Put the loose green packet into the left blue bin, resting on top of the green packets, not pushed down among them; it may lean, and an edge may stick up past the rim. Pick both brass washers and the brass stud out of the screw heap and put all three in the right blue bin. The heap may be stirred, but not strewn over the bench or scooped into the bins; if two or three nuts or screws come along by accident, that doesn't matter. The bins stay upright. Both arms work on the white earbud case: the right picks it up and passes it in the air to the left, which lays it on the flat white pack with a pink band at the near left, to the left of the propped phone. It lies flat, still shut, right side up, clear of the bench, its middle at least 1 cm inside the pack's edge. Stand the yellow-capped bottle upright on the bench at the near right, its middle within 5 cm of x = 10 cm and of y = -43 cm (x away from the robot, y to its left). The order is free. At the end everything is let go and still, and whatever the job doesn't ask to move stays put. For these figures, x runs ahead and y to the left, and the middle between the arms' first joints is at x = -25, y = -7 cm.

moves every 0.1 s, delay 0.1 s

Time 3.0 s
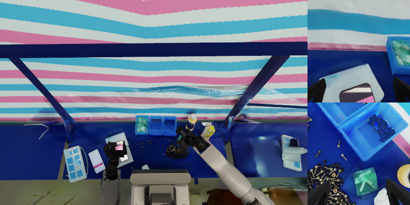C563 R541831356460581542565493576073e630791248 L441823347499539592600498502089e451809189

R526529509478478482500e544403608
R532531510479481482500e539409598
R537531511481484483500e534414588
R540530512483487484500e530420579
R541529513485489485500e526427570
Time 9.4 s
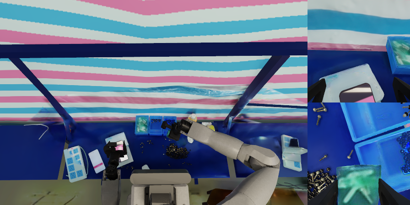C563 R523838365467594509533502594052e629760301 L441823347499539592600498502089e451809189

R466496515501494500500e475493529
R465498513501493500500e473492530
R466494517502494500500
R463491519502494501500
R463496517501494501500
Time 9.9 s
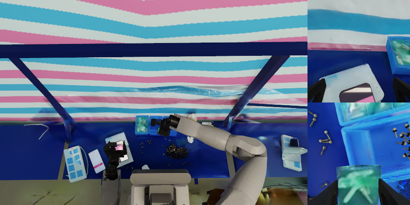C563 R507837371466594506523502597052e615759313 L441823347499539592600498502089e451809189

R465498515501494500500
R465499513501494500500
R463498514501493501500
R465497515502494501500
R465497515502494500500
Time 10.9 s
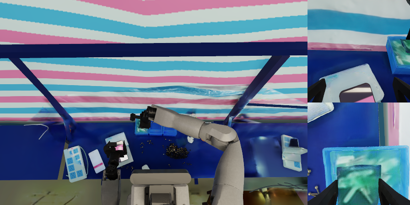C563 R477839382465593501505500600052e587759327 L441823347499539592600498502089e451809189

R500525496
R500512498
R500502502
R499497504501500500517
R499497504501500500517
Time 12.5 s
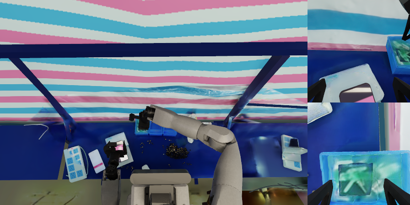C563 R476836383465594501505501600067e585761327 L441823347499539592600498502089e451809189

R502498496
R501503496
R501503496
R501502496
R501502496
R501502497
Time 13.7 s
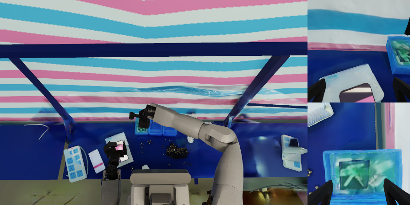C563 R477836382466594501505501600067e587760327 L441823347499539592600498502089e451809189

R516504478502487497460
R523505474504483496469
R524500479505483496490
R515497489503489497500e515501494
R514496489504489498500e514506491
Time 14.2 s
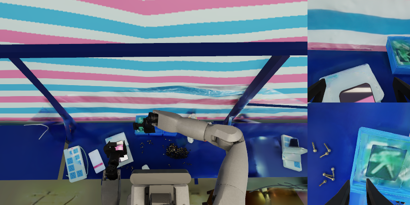C563 R487839369473596495479499598021e595756326 L441823347499539592600498502089e451809189

R517504478504486498500
R517509475501488497500
R520504485502489496500e515505491
R522499489505485497500e518505488
R515500488502489499500
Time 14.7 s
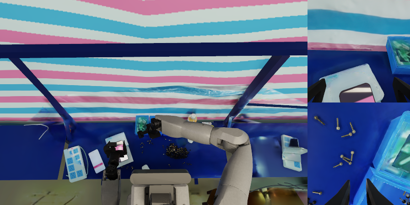C563 R494839362478598497457493590021e602757322 L441823347499539592600498502089e451809189

R523508484500489497500
R528506487503485496500e519505486
R521500492503489497500e516511485
R522503492503490498500
R528508485503485496500
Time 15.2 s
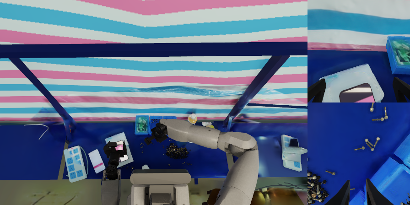C563 R506842355485599496440494580021e611759317 L441823347499539592600498502089e451809189

R522504488502488497500e516508485
R523499495503489498500e517512480
R527503491504486498500
R524508483500489496500
R526507486501489496500e516508481
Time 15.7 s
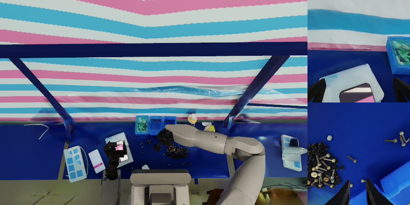C563 R520846346493600495423498563021e619760310 L441823347499539592600498502089e451809189

R524500493504486497500e517510478
R520502490502489498500
R523508485500491497500
R518504491502490498500
R514500494502491499500e510508483
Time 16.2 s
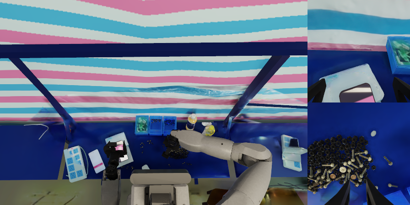C563 R529847341499600498411500546021e626762303 L441823347499539592600498502089e451809189

R512499499502494499500e509511483
R511502495501495499500
R508506490499496498500
R503505497
R499505503e498510494
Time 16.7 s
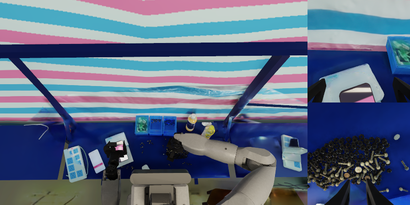C563 R534848340501600499408501540021e629764298 L441823347499539592600498502089e451809189

R498506503e497512493
R499510499
R500512497
R499506501
R498501503
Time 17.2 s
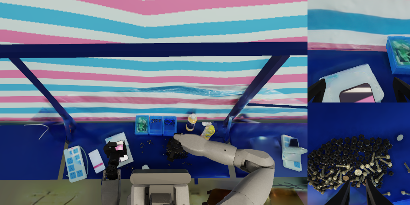C563 R534850340501600500408501540021e628766296 L441823347499539592600498502089e451809189

R498499503
R498500503
R499500502
hold
hold
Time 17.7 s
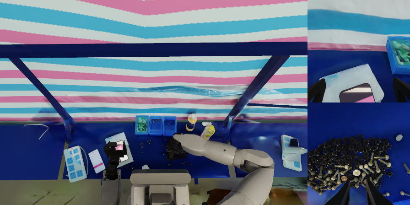C563 R533850341500600500408500540021e628767296 L441823347499539592600498502089e451809189

hold
R501501499500500501488
R503502498500500500488
R503506497500500500494
R503510498
R502512498
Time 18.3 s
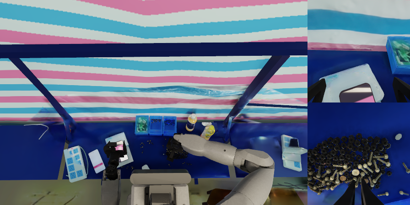C563 R533851341499600501408499539008e628767296 L441823347499539592600498502089e451809189

R502511497e497509494
R500509498e497509494
R499509496
R500506498
R500502499
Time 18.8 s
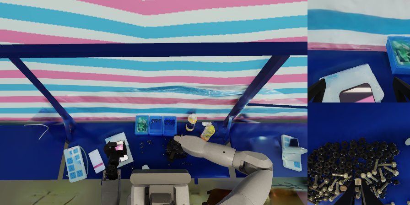C563 R534855341500600501408499540008e628770294 L441823347499539592600498502089e451809189

hold
hold
R500501498500500500492
R500501499500500500492
hold
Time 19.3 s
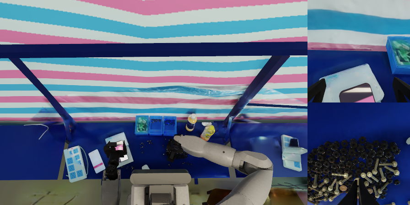C563 R534855341500600501408499540002e628769294 L441823347499539592600498502089e451809189

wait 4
R500493499
R500485499
R500472500
R502463502
R501472508
R501487507
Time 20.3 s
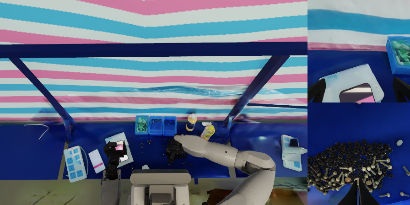C563 R534847339499600500408499538002e629767294 L441823347499539592600498502089e451809189

R502497503
R502500499
R501499501
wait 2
R501499501
hold
R497494514500505500498
R494489528500509500498
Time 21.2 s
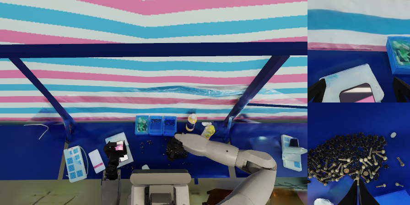C563 R534845340500600499409500541002e629766296 L441823347499539592600498502089e451809189

R493490526501506500498
R491489528501506500498
R492491530500508500498
R492494530500508500498
R490494532501508500498
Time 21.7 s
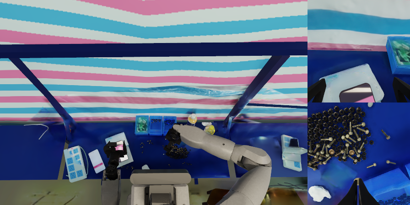C563 R531841355500600500416500554002e623767302 L441823347499539592600498502089e451809189

R490497535501509500498
R491499531501508500498
R491500531500508501498
R490502534500510501498
R491502530501508500498
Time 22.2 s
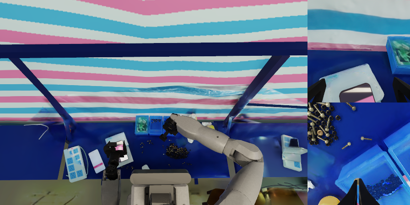C563 R528841371500600500426500567002e615768307 L441823347499539592600498502089e451809189

R492512517501504500498
R494523509
R498529504
R499532498
R499520497
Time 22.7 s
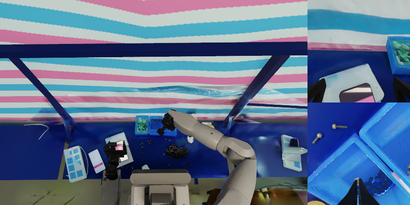C563 R526848377500600501429499571002e609771310 L441823347499539592600498502089e451809189

R499507499
R499500501500499500514
R499498503501499500514
R498498502501499501511
R498498502
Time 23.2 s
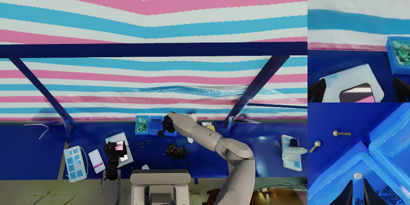C563 R526853375501600499429501570014e607773309 L441823347499539592600498502089e451809189

hold
hold
hold
R500488500
R500476500
R500466501
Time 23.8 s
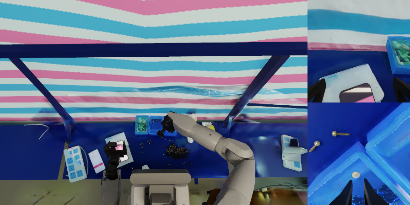C563 R525849375500600500428500569015e608772310 L441823347499539592600498502089e451809189

R502463503
R502478501
R501493500
R501501498
R501503496
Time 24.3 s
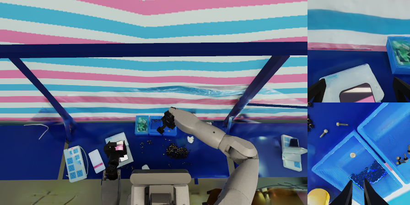C563 R525838377499600502428498569015e611768311 L441823347499539592600498502089e451809189

R501503497
R500503497
R501502497
R501501498
hold
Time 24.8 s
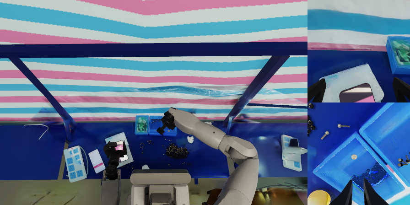C563 R525839377499600501428498569015e611768311 L441823347499539592600498502089e451809189

hold
hold
R502501487500499499515
R503503473500497499515
R505505463500494500508
R507508462500494500500
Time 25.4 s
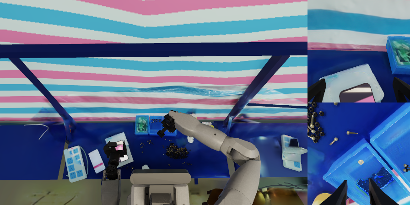C563 R526840368500600500425500567029e614768308 L441823347499539592600498502089e451809189

R506505475500496500500
R506509478500497500500
R506513476501496500500
R506512479501496500500
R508511479500497500500
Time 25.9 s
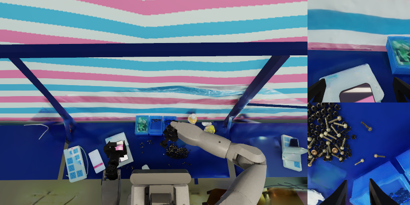C563 R529844356500600500421500562029e620769302 L441823347499539592600498502089e451809189

R506507484501497501500
R505505485501497501500
R505504489
R503504490500498500500
R501502494
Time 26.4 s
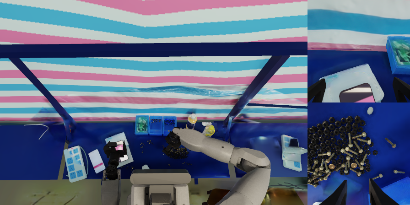C563 R532848348500600500419500559029e625769298 L441823347499539592600498502089e451809189

R500503499
R499505501
R499507501
R499509500
R499508502
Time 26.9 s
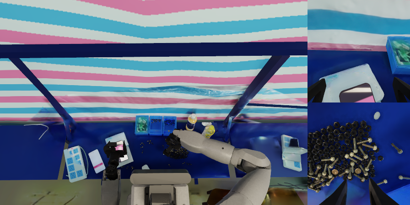C563 R532850347500600500419500559029e625770297 L441823347499539592600498502089e451809189

R499505502
R499502502
R499500501
R499500501
R498500502
hold
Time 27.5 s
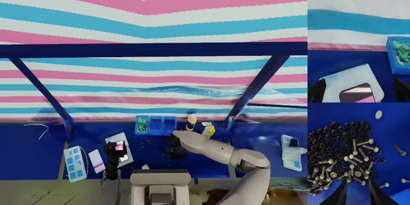C563 R532851347500600500419500559029e625771297 L441823347499539592600498502089e451809189

hold
hold
hold
hold
R501504498501500500484
R501508496500500500484
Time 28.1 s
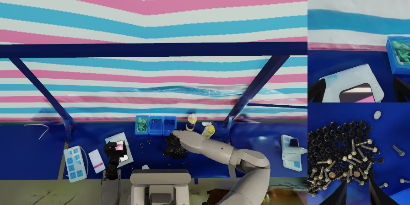C563 R532852347500600501419499558021e624771297 L441823347499539592600498502089e451809189

R501511496499500500493
R501511498
R500506499
hold
hold
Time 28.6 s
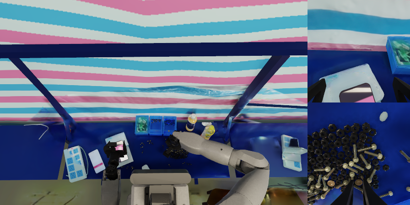C563 R532855346500600500419500558012e624772296 L441823347499539592600498502089e451809189

hold
R499500499500500500521
R500500500500500500521
R500501499500500500511
hold
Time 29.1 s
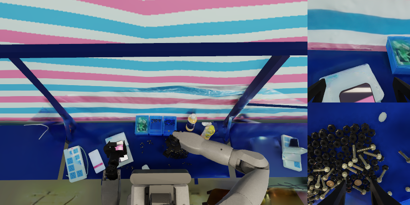C563 R532855346500600500419499558032e624772296 L441823347499539592600498502089e451809189

hold
hold
R501492501
R501484501
R500486502
R500492503
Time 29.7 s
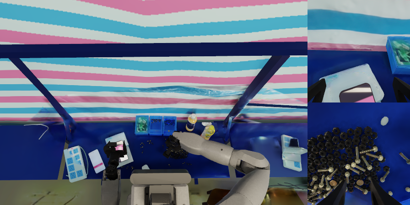C563 R532854345500600500418500557032e624772296 L441823347499539592600498502089e451809189

R500496504
R501497503
R500497503
R500497502
R500498502
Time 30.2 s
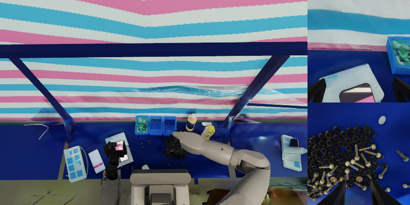C563 R532853346500600500418500557032e625771296 L441823347499539592600498502089e451809189

hold
hold
hold
R500504500500500500484
R501507499500500500484
R501507499500500500492
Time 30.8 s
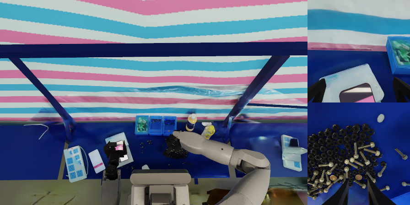C563 R532853346500600500418500558016e625771296 L441823347499539592600498502089e451809189

R500508499
R499510499
R499510499
R499509498
R499506498
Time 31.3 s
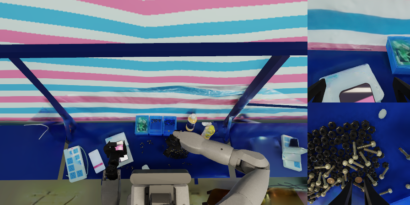C563 R533855347500600500419500559016e624772296 L441823347499539592600498502089e451809189

R499504499
R499503499
R499502499
R500502498
hold
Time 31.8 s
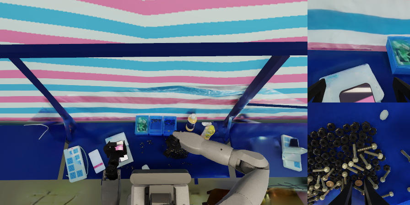C563 R533856346500600500419500558016e624772296 L441823347499539592600498502089e451809189

hold
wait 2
R500500500500500500491
R500500500500500500491
hold
hold
